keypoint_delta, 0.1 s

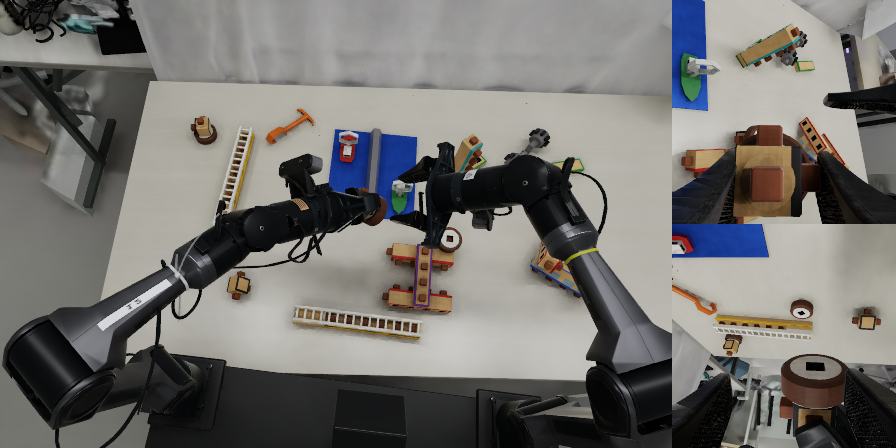R 123 675 334, -62 74 25, -20 16 -97, 64. L 55 678 329, 72 53 44, 65 -74 -19, 42. Camera 950, 2 92 39, 100 -2 0

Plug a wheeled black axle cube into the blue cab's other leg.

R529512507518496519518515533 L500500500472531508528468492
